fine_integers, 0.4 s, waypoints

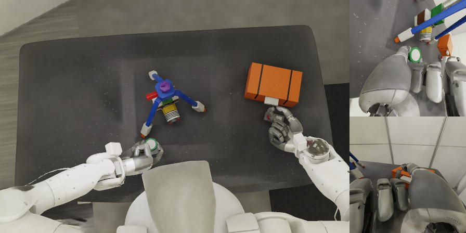R 426 -365 127, 87 35 35, -2 -69 73, 10, tips -44 -88 191, -41 -102 190, -23 -77 97, -4 -81 91, 15 -88 82. L 343 88 100, 81 -37 -45, -38 -92 8, 41, tips -47 73 199, -46 125 199, -21 75 100, -1 76 94, 18 83 84. Camera 75 26 1538, 24 -2 -97, -10 -100 0
42554,-36495,12690,12828,9403,22129,961,-4355,-8848,19085,-4094,-10225,18986,-2311,-7748,9687,-357,-8055,9080,1541,-8761,8195,34330,8755,10047,24314,-4193,14670,4133,-4713,7287,19867,-4576,12518,19857,-2053,7526,10047,-97,7600,9436,1817,8276,8442

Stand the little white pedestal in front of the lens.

42554,-36495,13090,12150,10254,21995,963,-4355,-8848,19086,-4094,-10226,18986,-2312,-7749,9686,-358,-8057,9078,1541,-8762,8194,34581,6218,10047,24295,-4193,14651,2717,-4731,7245,19875,-4568,12497,19855,-2056,7531,10041,-100,7605,9430,1817,8276,8442
